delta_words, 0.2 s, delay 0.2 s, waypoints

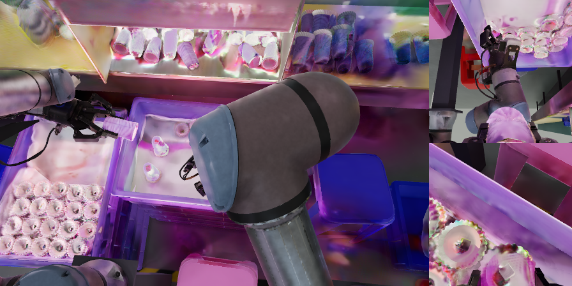R -25 988 263, 12 96 -25, -90 0 -43, 56. L -289 669 358, 92 34 -20, 22 0 98, 42. Camera 751, -4 91 42, 100 4 0

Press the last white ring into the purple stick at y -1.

R left 20 up 110 away 30 tipaway 11 ccw 5 tipleft 12 close 40 L right 0 tipaway 0 close 41
